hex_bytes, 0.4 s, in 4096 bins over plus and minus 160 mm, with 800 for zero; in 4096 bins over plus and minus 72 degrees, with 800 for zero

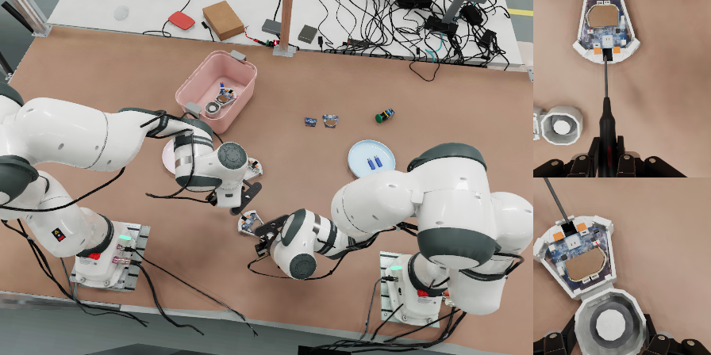R 30 1110 257, -20 89 41, 90 0 44, 66. L -130 995 379, -16 98 9, -63 -3 -78, 21. Camera 1122, 1 91 41, 100 -2 0

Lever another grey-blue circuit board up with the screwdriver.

800800800800800800B4486D7FC862800800800FFF
